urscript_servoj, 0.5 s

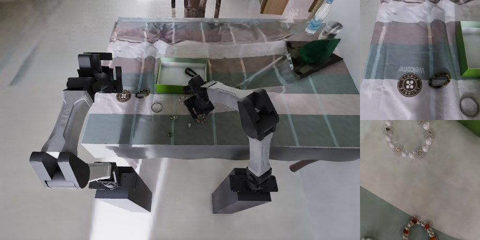R joints 34 115 80 -39 1 3, 325 -87 23, 24 14 -96, 52 -86 0, 68. L joints 0 72 71 -41 1 0, 337 302 234, 75 -2 -66, -2 -100 1, 74. Camera -181 8 886, 49 1 -87, 2 -100 0
servoj([0.5887, 2.0100, 1.3981, -0.6839, 0.0147, 0.0455]) # right
rq_move(21) # right
servoj([0.0020, 1.2574, 1.2427, -0.7145, 0.0154, 0.0056]) # left
rq_move(1) # left

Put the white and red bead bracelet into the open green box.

servoj([0.5886, 2.0370, 1.3981, -0.6839, 0.0146, 0.0455]) # right
rq_move(27) # right
